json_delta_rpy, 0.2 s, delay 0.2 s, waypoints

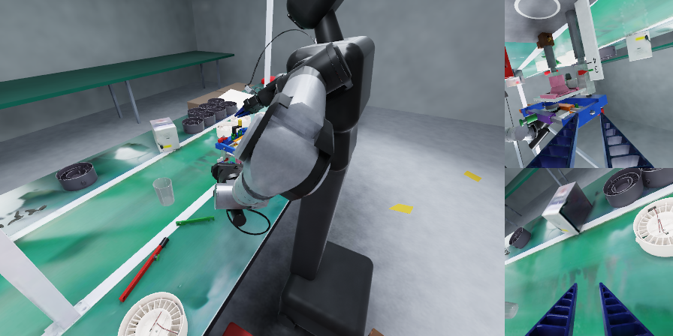R 477 -189 203, 81 28 -51, -2 -86 -50, 29. L 264 210 192, 66 -69 -29, 75 64 18, 28. Camera -163 769 644, 41 -72 -56, -87 -50 0

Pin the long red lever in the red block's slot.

{"right": {"position": {"x": -14.4, "y": -42.6, "z": -31.4}, "rotation": {"roll": 5.5, "pitch": 6.8, "yaw": -9.4}}, "left": {"position": {"x": -0.2, "y": 0.0, "z": 0.8}, "rotation": {"roll": 0.0, "pitch": 0.0, "yaw": 0.1}, "grip": 0.26}}
